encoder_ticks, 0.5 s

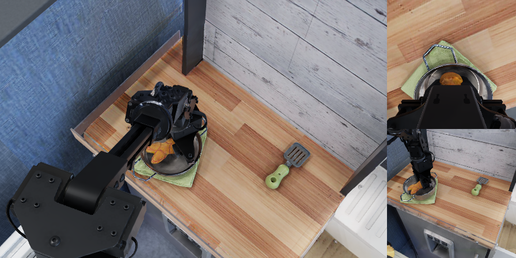R joints 22 12 29 0 46 45, 272 110 35, 1 2 -100, -38 -92 -2, 20. Camera 74 -101 769, 29 26 -92, 66 -75 0
2295,2180,2379,2044,2566,2555,20

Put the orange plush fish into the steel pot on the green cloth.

2299,2208,2381,2033,2544,2562,0
